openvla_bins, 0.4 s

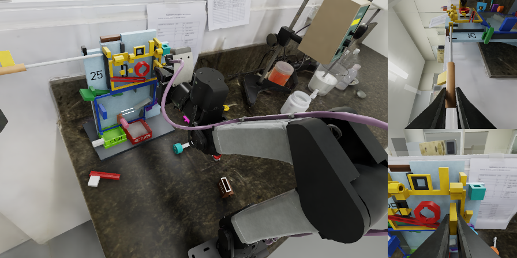R -87 -151 564, -59 -68 45, 79 -34 51, 9. L -357 -95 379, 40 -64 66, -20 64 74, 13. Camera 597, 20 -64 -74

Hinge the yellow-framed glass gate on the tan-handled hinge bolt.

128 127 127 128 128 128 0 128 128 128 128 128 128 0
